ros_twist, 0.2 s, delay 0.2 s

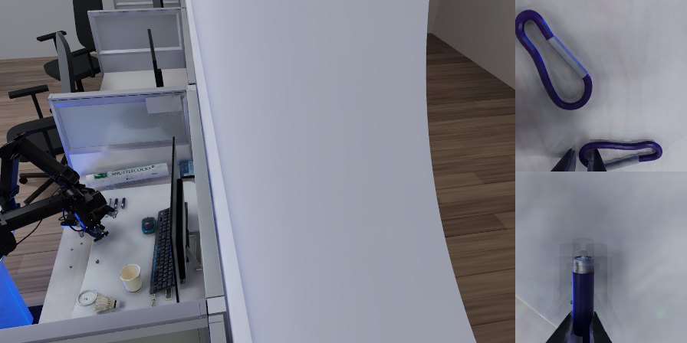R 437 -12 87, 12 14 -98, 73 -69 -1, 12. L 331 170 12, -1 0 -100, -99 13 1, 12. Camera 874 -1278 1305, 13 79 -60, 99 -16 0

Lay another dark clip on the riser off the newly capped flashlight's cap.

right_twist: {linear: {x: 0.001, y: 0.002, z: -0.022}, angular: {x: 0.03, y: 0.00, z: 0.04}}
right_gripper: {position: 0.000}
left_twist: {linear: {x: 0.000, y: 0.000, z: 0.000}, angular: {x: 0.00, y: 0.00, z: 0.00}}
left_gripper: {position: 0.011}
